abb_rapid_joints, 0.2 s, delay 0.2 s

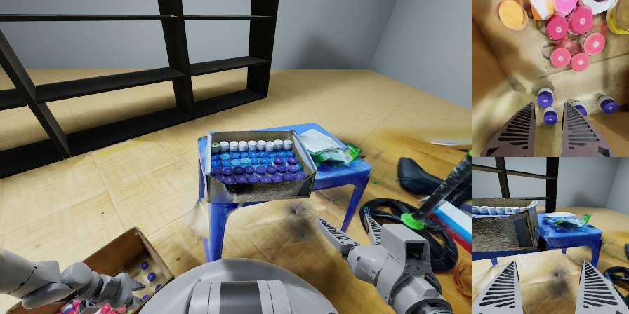R joints -128 4 9 -164 4 -18 5, 334 -275 535, 93 -4 -37, -2 -100 4, 118. L joints -5 52 143 -61 118 18 11, 314 370 59, 18 -29 -94, 87 50 1, 53. Base. Camera 42 22 970, 79 -3 -61, -2 -100 2
T_ROB_R: MoveAbsJ [-127.7,3.6,9.0,-163.8,4.0,-17.7,4.7], vmax, fine, tool0;
T_ROB_R: g_MoveTo 118.5;
T_ROB_L: MoveAbsJ [-5.0,52.2,143.1,-60.7,117.5,17.8,10.7], vmax, fine, tool0;
T_ROB_L: g_MoveTo 53.4;
Set_base [0.0,0.0,0.0];

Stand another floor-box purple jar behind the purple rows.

T_ROB_L: MoveAbsJ [-0.4,49.0,141.1,-54.3,115.7,19.4,12.5], vmax, fine, tool0;
T_ROB_L: g_MoveTo 55.4;
